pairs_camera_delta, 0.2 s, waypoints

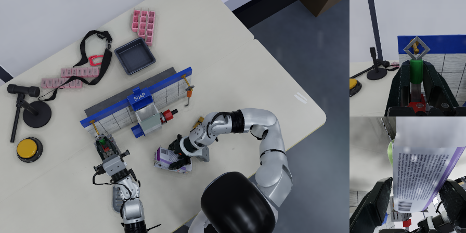R -14 134 1085, -58 47 67, 4 83 -55, 58. L -214 65 992, -48 -87 9, 87 -46 16, 15. Camera 1139, 0 -29 -96

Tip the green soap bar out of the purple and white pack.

R: position x=+0 y=-2 z=-9 rotation rx=+1.8 ry=-11.1 rz=+2.8 grip=-5 | L: position x=-6 y=-8 z=+11 rotation rx=-0.3 ry=+0.7 rz=+0.0 grip=-15
